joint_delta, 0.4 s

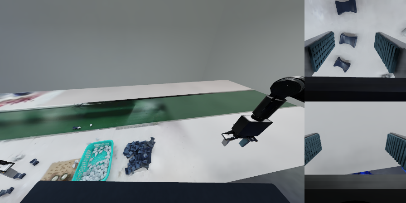R joints 18 5 -111 98 105 29, 377 -441 92, 2 1 -100, -4 -100 -1, 84. L joints -30 -39 -108 103 -117 13, 239 695 61, 0 2 -100, -19 98 2, 58. Torso joints 54. Base. Camera 100 0 559, 84 1 -54, 1 -100 -1

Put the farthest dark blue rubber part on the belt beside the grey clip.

L482423439512485509501 B500500500
